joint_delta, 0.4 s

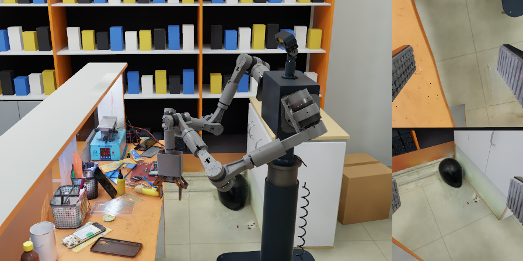R joints -60 103 91 -86 -61 144 95, 372 -445 85, -43 -76 -48, -87 50 -1, 81. L joints 24 90 -53 -77 -54 110 41, 515 182 69, 0 -1 -100, -95 30 0, 70. Torso joints 77. Base. Camera 568 1756 929, -9 -93 -34, -100 10 0

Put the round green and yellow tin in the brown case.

L500500500500500500500499 B520501500
